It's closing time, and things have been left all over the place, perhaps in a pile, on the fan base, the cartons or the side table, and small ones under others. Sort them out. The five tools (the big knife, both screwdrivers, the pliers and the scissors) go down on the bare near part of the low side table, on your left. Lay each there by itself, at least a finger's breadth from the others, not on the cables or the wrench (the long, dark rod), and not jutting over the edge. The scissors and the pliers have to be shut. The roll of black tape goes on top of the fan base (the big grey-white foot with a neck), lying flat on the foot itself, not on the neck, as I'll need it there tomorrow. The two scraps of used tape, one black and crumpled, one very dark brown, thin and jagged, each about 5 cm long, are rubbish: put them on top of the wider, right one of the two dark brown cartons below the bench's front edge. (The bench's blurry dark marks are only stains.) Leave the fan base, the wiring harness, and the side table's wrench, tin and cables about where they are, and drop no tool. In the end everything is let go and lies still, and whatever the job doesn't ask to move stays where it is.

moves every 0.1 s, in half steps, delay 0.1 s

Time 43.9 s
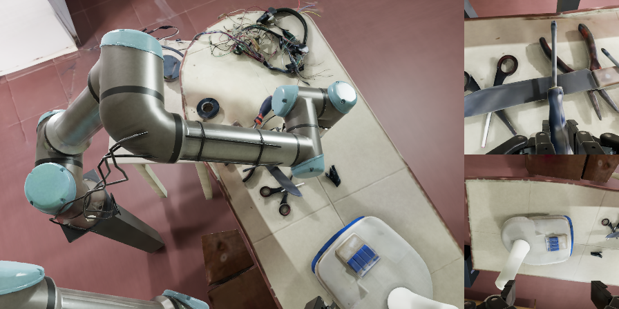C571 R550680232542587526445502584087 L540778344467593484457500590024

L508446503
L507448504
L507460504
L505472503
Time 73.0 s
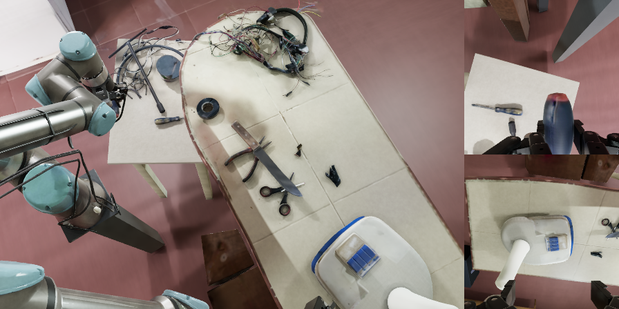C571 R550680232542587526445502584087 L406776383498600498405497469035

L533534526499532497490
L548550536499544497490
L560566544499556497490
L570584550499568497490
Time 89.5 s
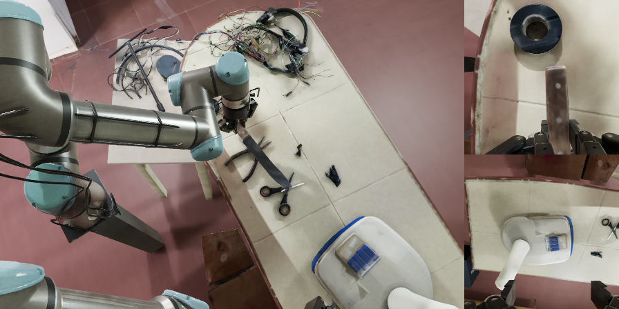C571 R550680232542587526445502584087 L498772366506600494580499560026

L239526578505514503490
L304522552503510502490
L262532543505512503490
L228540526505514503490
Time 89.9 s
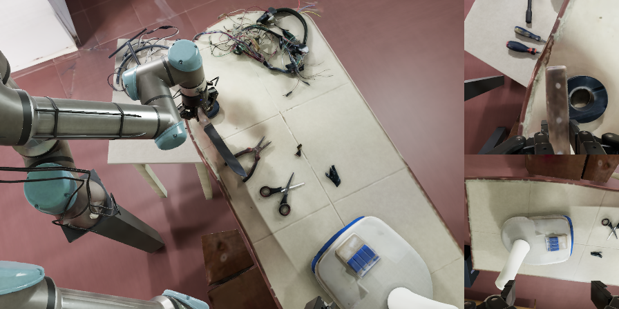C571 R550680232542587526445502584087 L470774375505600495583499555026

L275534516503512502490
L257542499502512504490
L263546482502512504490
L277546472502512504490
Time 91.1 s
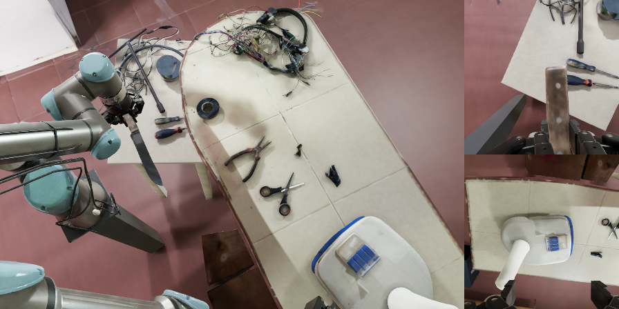C571 R550680232542587526445502584087 L418783373502600497589500546026

hold
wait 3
L502504501500498500490
L507512504500492500490
L514524511502486501490
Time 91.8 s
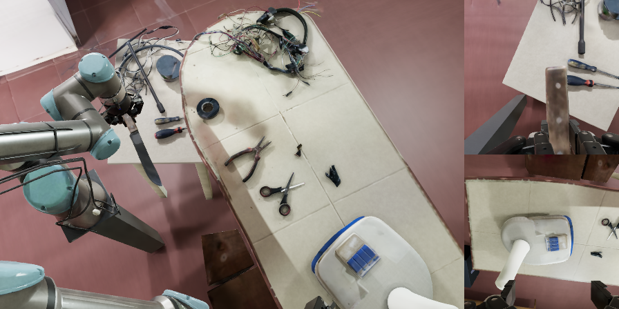C571 R550680232542587526445502584087 L418784373502600497588500547026

L520542520502476501490
L526560526502468501490
L530580531502458501490
L531598532502450501490
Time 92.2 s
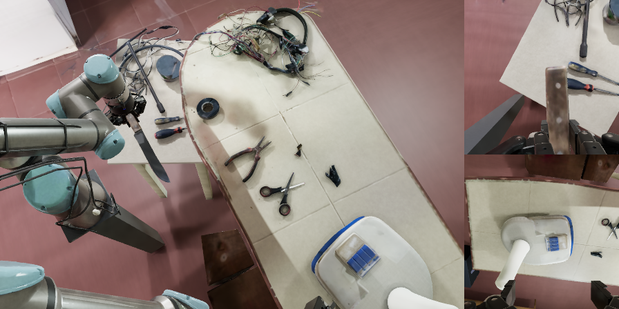C571 R550680232542587526445502584087 L420789376501600498583500556026

L530616534501444503490
L527632532501438503490
L520646525501434503490
L510656518502430501490
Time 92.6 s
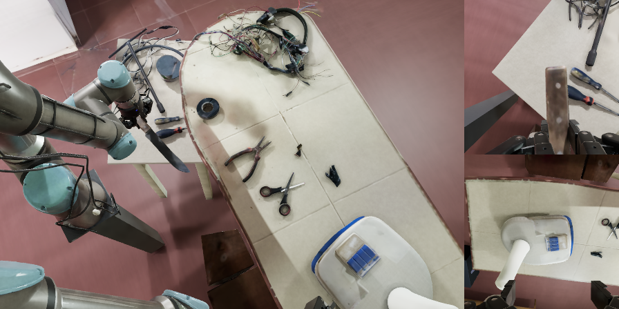C571 R550680232542587526445502584087 L424804379501600498567501574026

L499660509502428501490
L487662498502428501490
L477660487502428501490
L466654478502430501490
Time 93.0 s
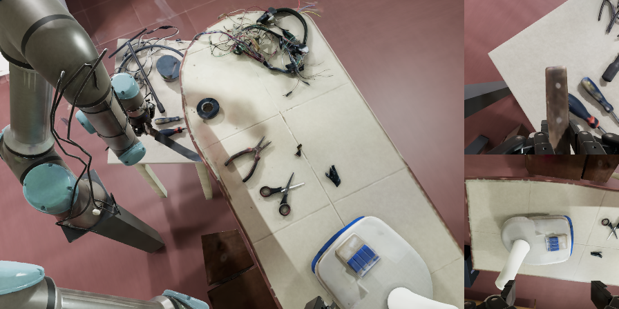C571 R550680232542587526445502584087 L423823380500600499542501591026

L459642471502434501490
L454628468500438500490
L454612465500446500490
L455594466500454500490
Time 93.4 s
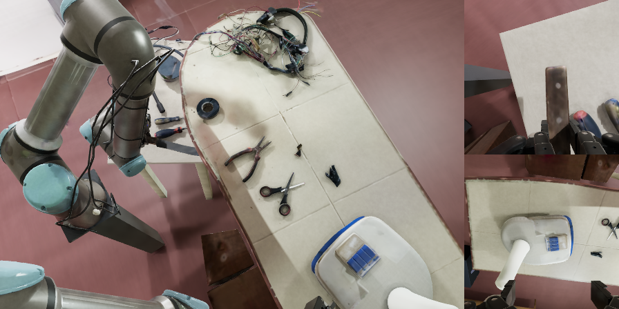C571 R550680232542587526445502584087 L418840377500600500516500599026

L462574470500462500490
L470552476500472500490
L481534485500482500490
L489518491500490500490
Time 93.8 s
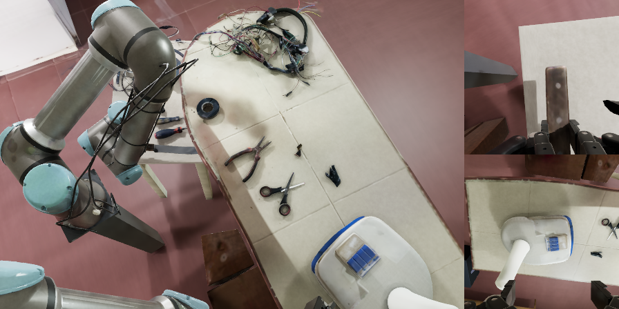C571 R550680232542587526445502584087 L414848374500600500501500600026

L496510495
L498504499
hold
hold
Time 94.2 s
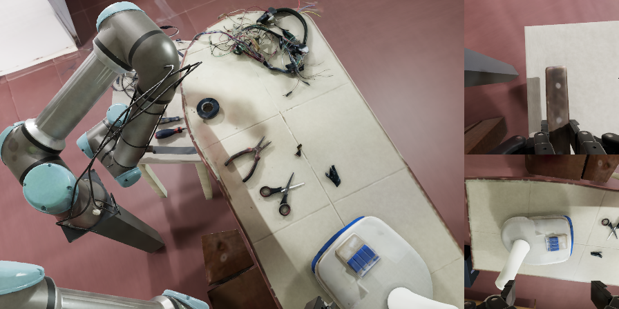C571 R550680232542587526445502584087 L413849373500600499499501600026

hold
L502514501
L502524501500498500490
L502536501
L500542500500496500490
L500542500
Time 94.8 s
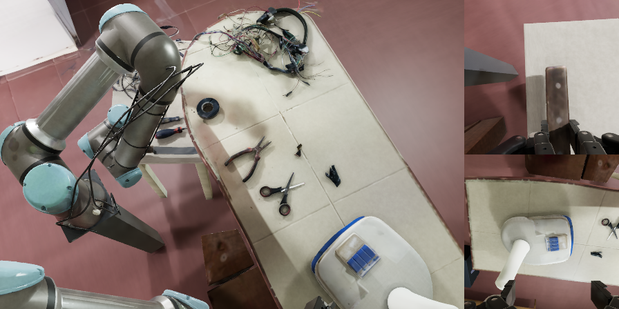C571 R550680232542587526445502584087 L413852373500600500499500600026

L500536500
L500530500
L500520500500498500518
L500512500500500500518
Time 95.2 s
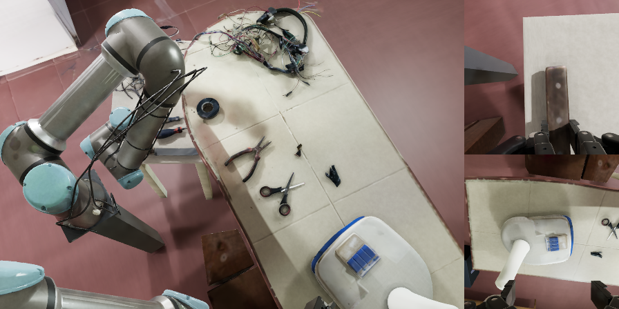C571 R550680232542587526445502584087 L413857373500600500497500600026

L500506500500500500518
L500502500500500500518
L500500500500500500518
hold
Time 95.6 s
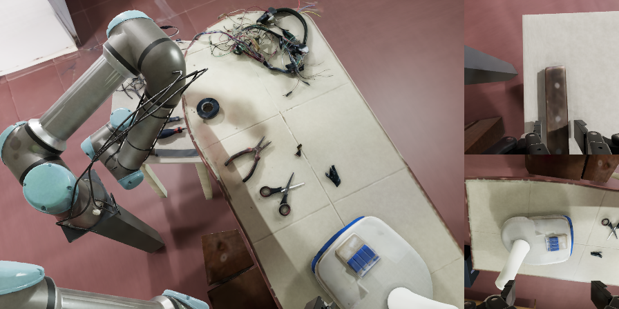C571 R550680232542587526445502584087 L413857373500600500497500600044

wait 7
L500488500
L500476500
L500464500
L500458500
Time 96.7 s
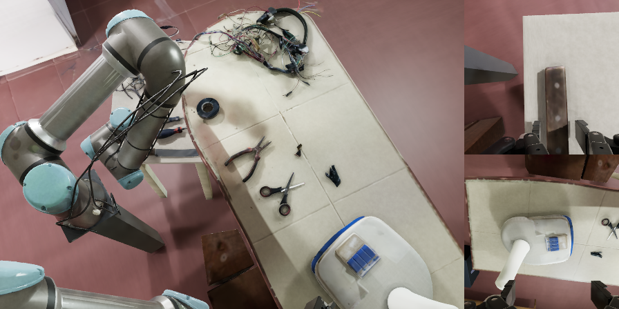C571 R550680232542587526445502584087 L413856373500600500497500600044

L500456500
L500454500500500500540
L500454500500500500540
L500452500500500500540
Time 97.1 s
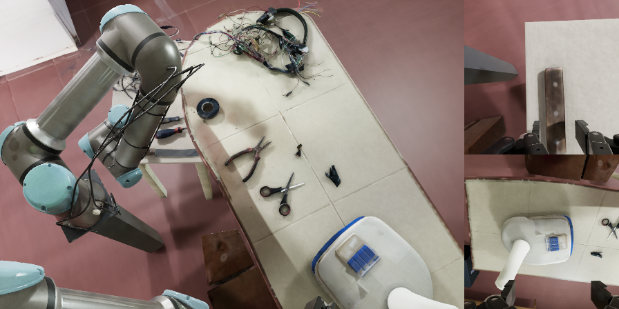C571 R550680232542587526445502584087 L413850373500600500497500600044

L500464500500500500540
L498476499500500500533
L498486499500500500518
L498492499
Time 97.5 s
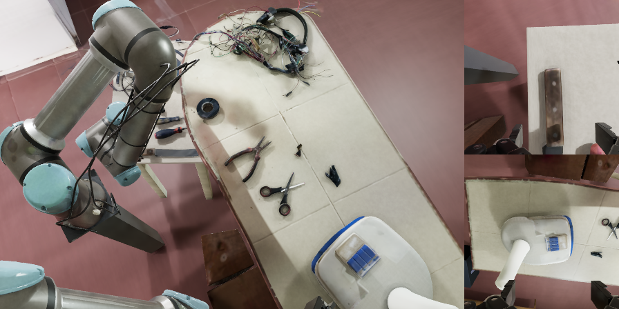C571 R550680232542587526445502584087 L413846373500600500497500600084

L500496500
hold
hold
hold
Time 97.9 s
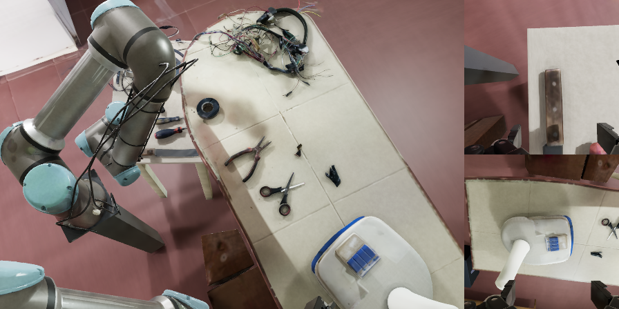C571 R550680232542587526445502584087 L413846373500600500497500600087

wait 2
L503498499
L509490504500496500500
L522478510500492500500
L534462517500486500500
L550444523500480500500
L561426528500474500500
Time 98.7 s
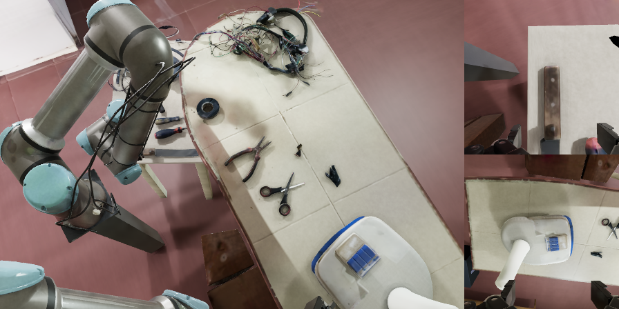C571 R550680232542587526445502584087 L416843375500600499493501600087

L570408529500468500500
L575390527501464498500
L576372523501460498500
L573358516500458500500
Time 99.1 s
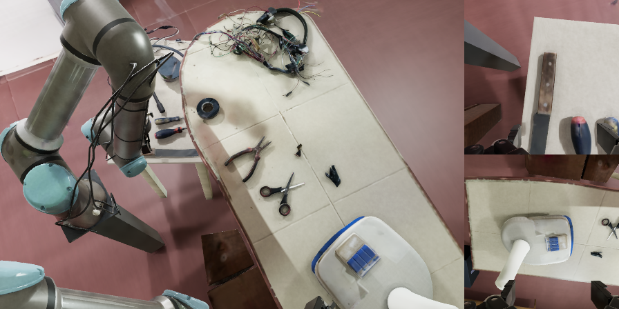C571 R550680232542587526445502584087 L424831378500600500480500598087

L567346508500454500500
L559338498500454500500
L546332487500452500500
L534332477500452500500
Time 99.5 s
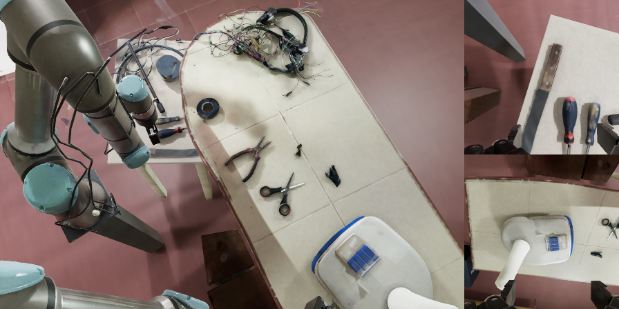C571 R550680232542587526445502584087 L432813379500600500462500592087

L521334468500454500500
L508342462500456500500
L498354458500458500500
L490368457500462500500
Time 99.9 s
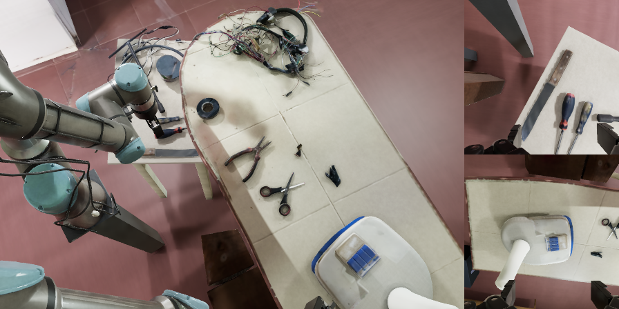C571 R550680232542587526445502584087 L434793375500600500445500583087

L482384457500466500500
L479404463500470500500
L480424468500476500500
L485446476501482498500
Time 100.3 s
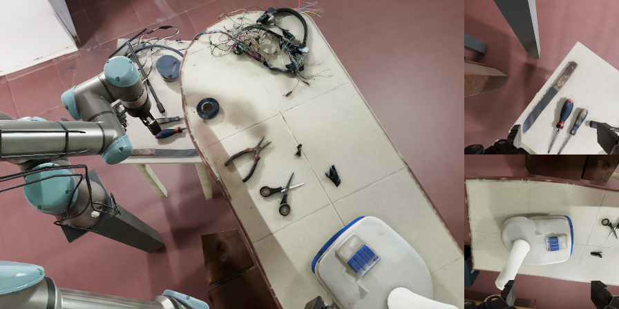C571 R550680232542587526445502584087 L432780370499600500433500575087

L491464485501490498500
L497480491
L499490494
L499496497
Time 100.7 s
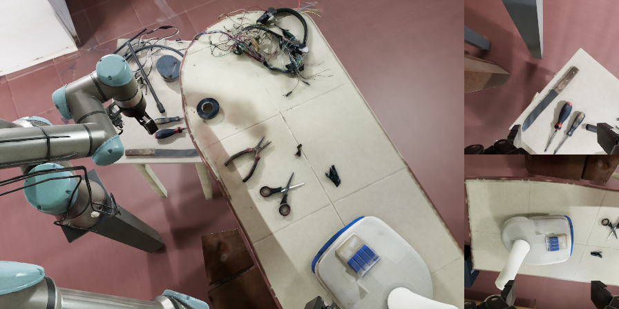C571 R550680232542587526445502584087 L431776368500600500430500572087

hold
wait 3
L522496503
L583486504
L671476501500498500500
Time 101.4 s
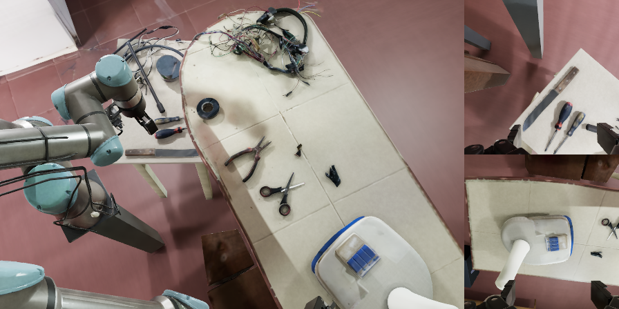C571 R550680232542587526445502584087 L432775368500600500430500572087

L768470484
L736476482
L793484450
L721492453
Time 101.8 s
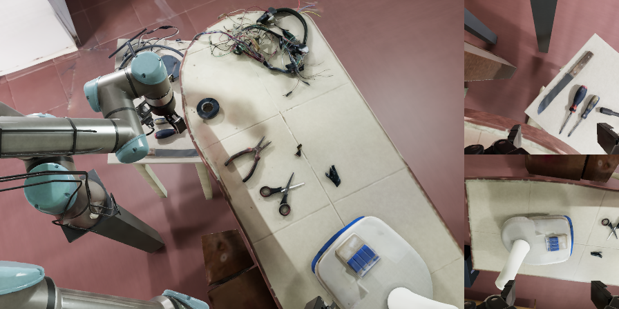C571 R550680232542587526445502584087 L459772367500600500430500571087

L767504416500498500500
L702506428
L733516394
L731526376500496500500
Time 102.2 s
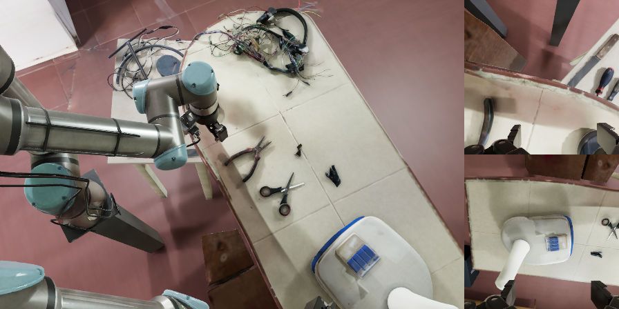C571 R550680232542587526445502584087 L488772359500600500429500571087

L682522396
L648522408
L594516440
L556510462
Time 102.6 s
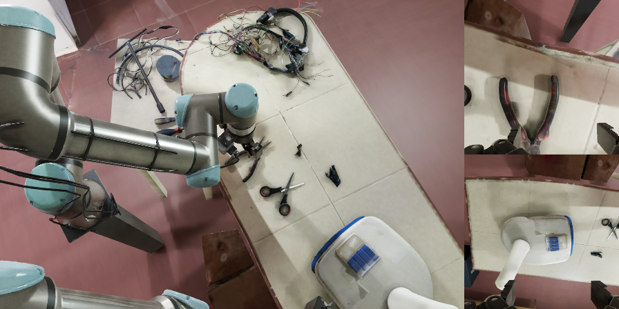C571 R550680232542587526445502584087 L509775346500600500428500570087

L530506479
L515504491
L509502497
L506502499
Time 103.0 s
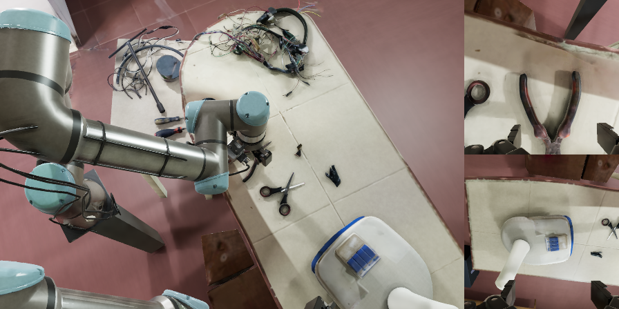C571 R550680232542587526445502584087 L513775344500600500428500570087

hold
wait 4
L502510501
L506522502500498500500
L506526502
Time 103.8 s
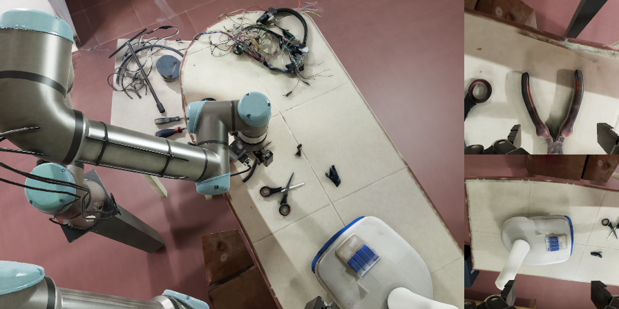C571 R550680232542587526445502584087 L514776344500600500428500570087

L504534501
L502538501
L500544500
L497540501
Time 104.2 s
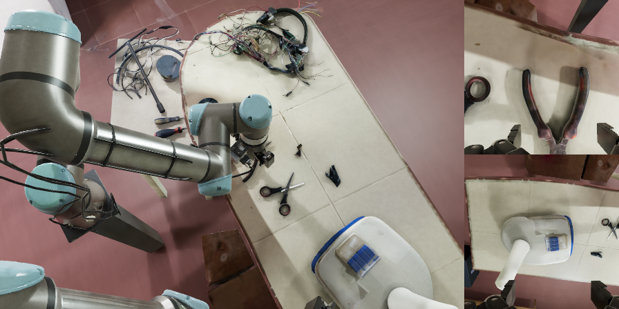C571 R550680232542587526445502584087 L515780344500600500428500569087

L497536501
L497530501
L497520501
L497514501
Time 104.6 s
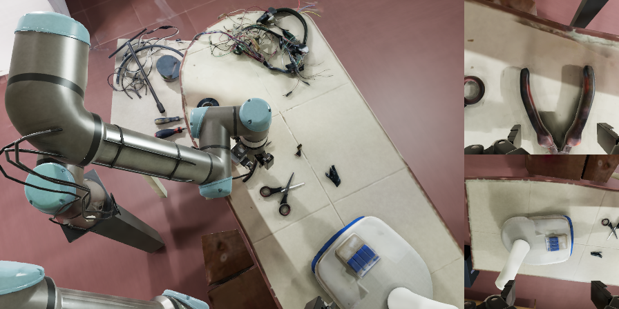C571 R550680232542587526445502584087 L515784344500600500428500569087

L497508501499500502460
L497506501499500502460
L497504501499500502460
hold
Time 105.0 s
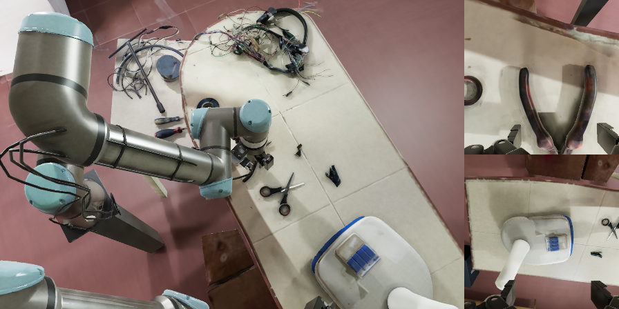C571 R550680232542587526445502584087 L515785344500600500428500569078

L497500501500500500460
L497500501500500500460
L497498501500500500460
L497498501500500500460
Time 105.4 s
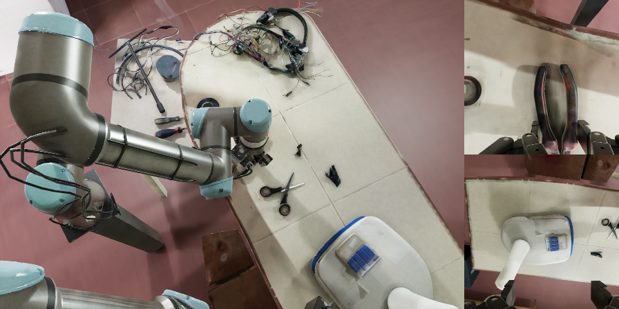C571 R550680232542587526445502584087 L515785344500600500428500569043

L497498501500500500460
L497498501500500500460
L497498501500500500460
hold
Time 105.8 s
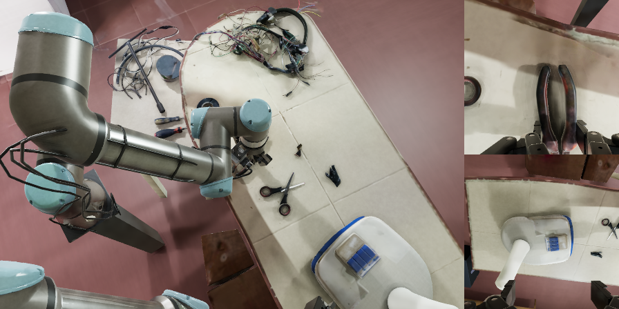C571 R550680232542587526445502584087 L514785344500600500428500569041

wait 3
L503488499
L503476499
L502466501
L503456499
L503452499
L503450499
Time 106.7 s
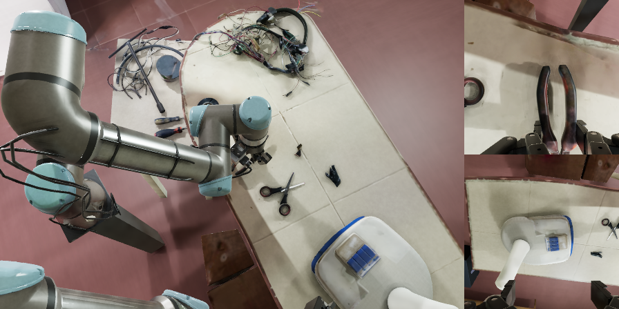C571 R550680232542587526445502584087 L514781344500600500428500569041

L503450499
L503454499
L503466499
L503478499
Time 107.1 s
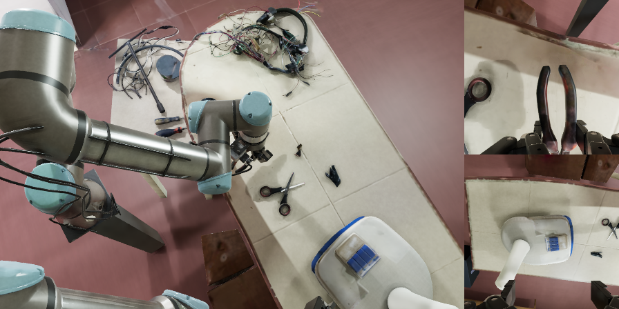C571 R550680232542587526445502584087 L514775344500600500428500569041

L503486499
L503492499
L503496499
hold
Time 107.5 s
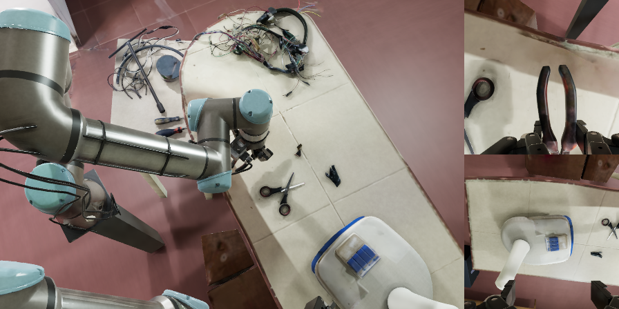C571 R550680232542587526445502584087 L514773344500600500428500569041

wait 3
L471496526500490500490
L391484584500468500490
L277472648500440500490
L289474637500444500490
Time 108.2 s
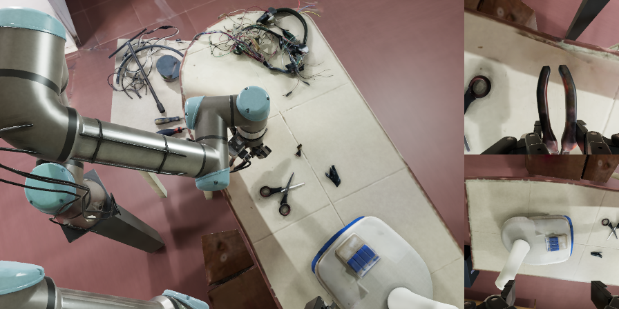C571 R550680232542587526445502584087 L507772350500600500423500564041

L200476653500422500490
L263486608500440500490
L200496601500426500490
L271502566500444500490
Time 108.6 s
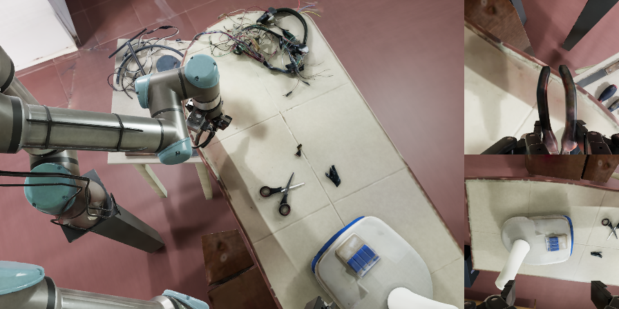C571 R550680232542587526445502584087 L476769367500600500408500539041

L243512550499436502490
L278516530499444502490
L332514517499458502490
L389512506499472502490
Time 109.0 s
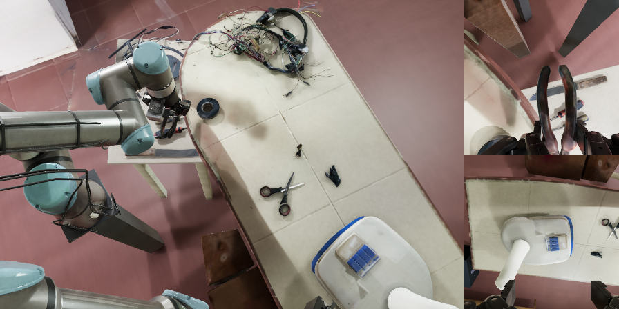C571 R550680232542587526445502584087 L448770373500600500401500516041

L437508502500484500490
L467504500500492500490
L484504499
L491502499
